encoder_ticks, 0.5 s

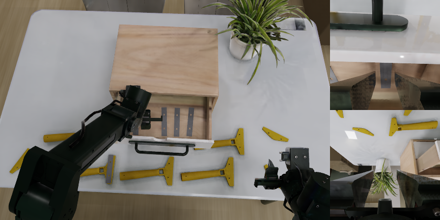R joints -19 69 21 8 -13 -13, 311 -318 233, 75 0 -66, 0 100 1, 44. L joints -23 129 87 -25 -9 -22, 467 86 153, 38 0 -93, 0 100 0, 29. Camera 154 -14 969, 39 1 -92, 1 -100 -1
1835,2833,2290,2137,1894,1903,44,1787,3512,3038,1760,1945,1802,29

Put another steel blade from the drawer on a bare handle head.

1835,2833,2290,2137,1894,1903,44,1788,3526,3027,1792,1945,1803,9
